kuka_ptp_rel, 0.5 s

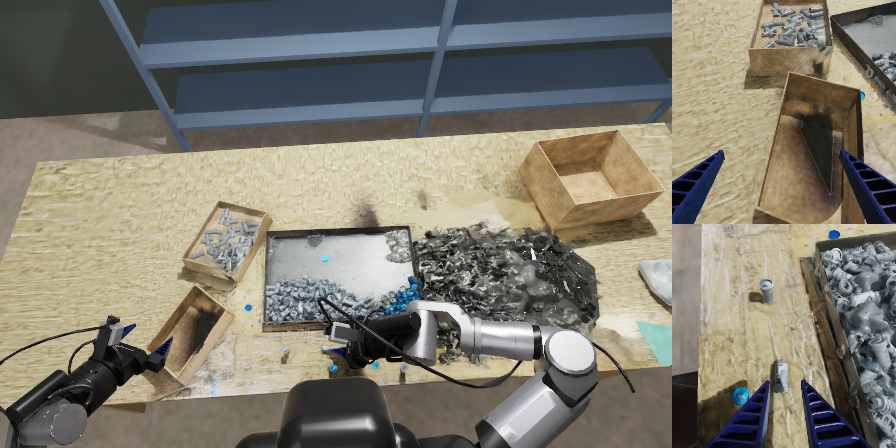R joints -77 -79 71 -136 -88 37 -95, 290 -24 57, 12 69 -71, 99 -17 0, 29. L joints 46 66 58 -123 109 51 117, 335 414 133, 74 -32 -59, -38 -93 2, 103. Camera 62 -37 1105, 48 -1 -88, -7 -100 -2

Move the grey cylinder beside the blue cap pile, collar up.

R: PTP_REL {A1 5.68, A2 -2.56, A3 0.90, A4 -0.62, A5 0.82, A6 -8.06, A7 -4.86}
R: GRIP(29.7)
L: GRIP(103.4)
